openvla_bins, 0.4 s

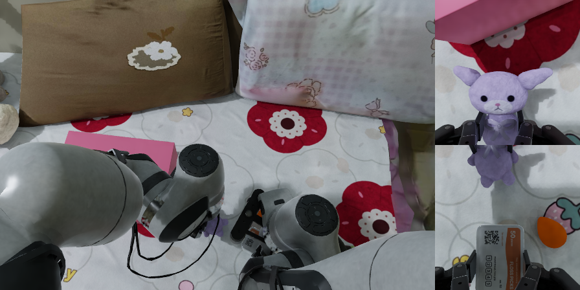R 107 243 912, -14 38 92, 50 -77 39, 59. L -28 191 951, 1 47 88, 49 -77 41, 42. Camera 990, 0 -46 -89

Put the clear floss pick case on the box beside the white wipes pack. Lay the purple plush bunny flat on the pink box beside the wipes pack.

128 128 128 128 128 128 53 128 128 128 128 128 128 5
